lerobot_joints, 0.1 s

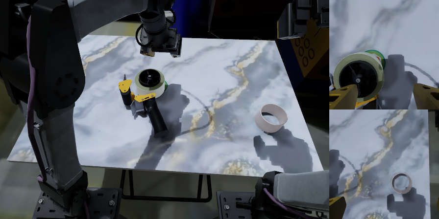R joints -13 77 98 -82 -6 -10, 279 -277 321, 48 0 -88, -2 -100 -1, 94. L joints -27 112 100 -57 -2 -19, 408 26 159, 34 -13 -93, -15 -99 8, 59. Camera -76 4 565, 56 2 -83, 3 -100 -1
{"right_j1.pos": -13.1, "right_j2.pos": 77.5, "right_j3.pos": 97.9, "right_j4.pos": -82.2, "right_j5.pos": -6.1, "right_j6.pos": -10.3, "right_grip.pos": 100, "left_j1.pos": -27.3, "left_j2.pos": 112.1, "left_j3.pos": 100.1, "left_j4.pos": -57.2, "left_j5.pos": -2.1, "left_j6.pos": -19.4, "left_grip.pos": 63}

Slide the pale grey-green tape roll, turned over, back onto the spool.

{"right_j1.pos": -13.1, "right_j2.pos": 77.5, "right_j3.pos": 97.9, "right_j4.pos": -82.2, "right_j5.pos": -6.1, "right_j6.pos": -10.3, "right_grip.pos": 100, "left_j1.pos": -27.3, "left_j2.pos": 110.6, "left_j3.pos": 100.9, "left_j4.pos": -60.5, "left_j5.pos": -2.2, "left_j6.pos": -19.4, "left_grip.pos": 64}
